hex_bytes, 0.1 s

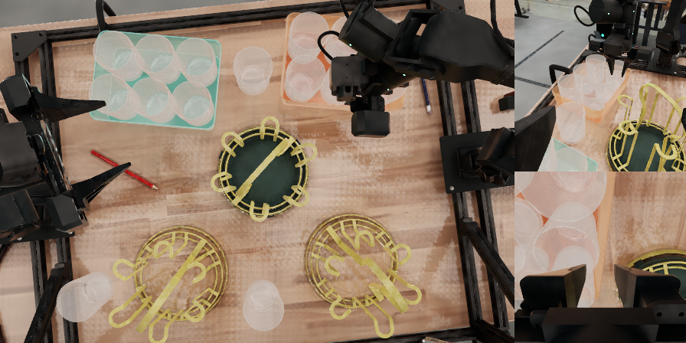R 180 674 176, -24 97 -3, 0 -4 -100, 30. L -183 456 64, 87 31 37, 39 0 -92, 80. Camera 799, 1 100 4, 100 -1 0

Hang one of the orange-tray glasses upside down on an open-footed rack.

80480081580B8657E79E3800800800800800800000
